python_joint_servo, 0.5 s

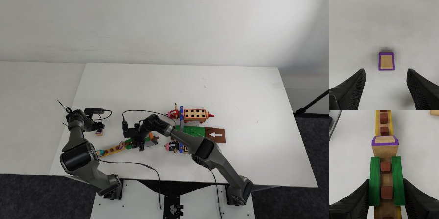R joints 58 135 -118 26 59 -59, 216 219 82, -15 48 -87, 95 30 0, 42. L joints 31 95 -59 -7 52 33, 284 442 76, 15 0 -99, 3 -100 0, 60. Camera -81 34 996, 48 3 -88, 4 -100 -1
right.servo_j([1.019, 2.352, -2.066, 0.456, 1.037, -1.028])
right.gripper.move(0.042)
left.servo_j([0.533, 1.658, -1.022, -0.130, 0.900, 0.579])
left.gripper.move(0.060)

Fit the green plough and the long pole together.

right.servo_j([1.030, 2.351, -2.065, 0.464, 1.050, -1.029])
right.gripper.move(0.000)
left.servo_j([0.533, 1.657, -1.020, -0.130, 0.900, 0.579])
